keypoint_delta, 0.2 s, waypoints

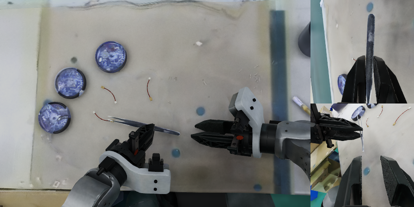R 1 654 40, -95 29 13, 29 64 71, 21. L -83 658 41, 44 64 63, -10 73 -67, 8. Camera 713, -12 98 14, 99 12 0

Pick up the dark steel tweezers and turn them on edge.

R493501500500497497495492491 L502498498501488511498499500
